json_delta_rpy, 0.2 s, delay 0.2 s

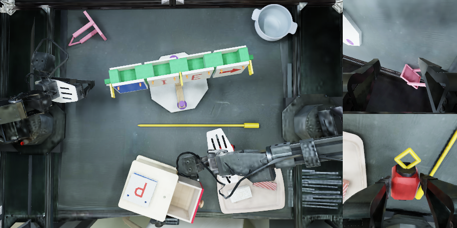R -83 -159 93, 1 -15 -99, 96 28 -3, 37. L 135 280 102, 46 -41 -78, 16 91 -38, 62. Camera 4 -9 862, 4 1 -100, 0 -100 -1

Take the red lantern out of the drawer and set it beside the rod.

{"right": {"position": {"x": -0.8, "y": 0.0, "z": -18.5}, "rotation": {"roll": 0.3, "pitch": 0.2, "yaw": 0.3}, "grip": 0.00}}
